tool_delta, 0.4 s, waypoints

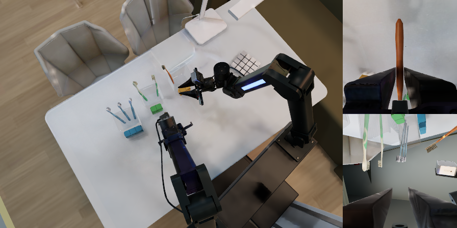R 44 803 280, -97 22 -14, 11 -14 -98, 25. L 26 908 115, 11 94 33, -85 26 -46, 11. Camera 1032, 0 98 21, 100 0 0

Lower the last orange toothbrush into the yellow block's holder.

R483539467485501493511 L469452474526463539489
